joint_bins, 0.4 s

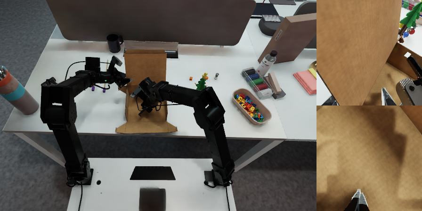R joints 44 123 90 -35 -1 -9, 350 39 15, 22 28 -93, 79 -61 1, 0. L joints -3 107 73 -9 55 21, 450 133 141, 37 -84 -40, -82 -50 28, 41. Camera -182 -1 871, 54 -2 -84, 0 -100 3

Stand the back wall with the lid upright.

128 128 128 128 128 128 1 128 128 128 128 127 127 116
